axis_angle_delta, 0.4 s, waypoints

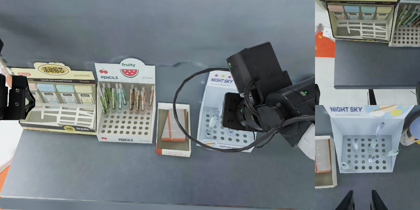R 318 -162 217, 53 -7 -85, -14 -99 -1, 20. L 276 287 324, 49 -2 -87, -1 -100 1, 98. Camera 10 16 706, 56 0 -83, 0 -100 0

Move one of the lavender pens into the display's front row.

right position: 11.0 -5.5 -5.3; rotation: -0.04 -0.93 0.36 11.7; gripper: 2.0
